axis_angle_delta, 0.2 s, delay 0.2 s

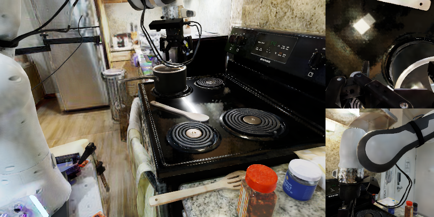R 580 292 189, 4 -3 -100, -56 83 -5, 88. Camera 155 -475 394, 36 82 -45, 90 -43 -6

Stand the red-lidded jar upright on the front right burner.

position: -2.8 -6.1 0.2; rotation: 0.26 -0.08 -0.96 7.4; gripper: 8.8
